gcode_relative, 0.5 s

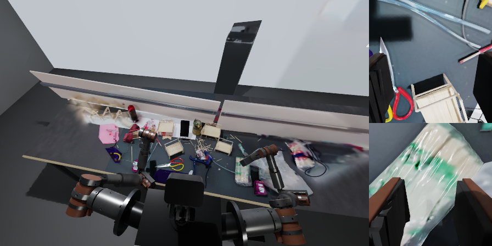R 457 -453 141, 28 -1 -96, 57 -80 17, 27. L 434 299 221, 20 6 -98, 94 27 21, 47. Camera -130 -2 1259, 63 4 -78, 11 -99 3

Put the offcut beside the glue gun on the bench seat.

T1 G91 G1 X26.5 Y16.8 Z-31.7 A4.3 B0.9 C-22.4 S26.0
T2 G91 G1 X0.0 Y0.0 Z0.0 A0.0 B0.0 C0.0 S46.0
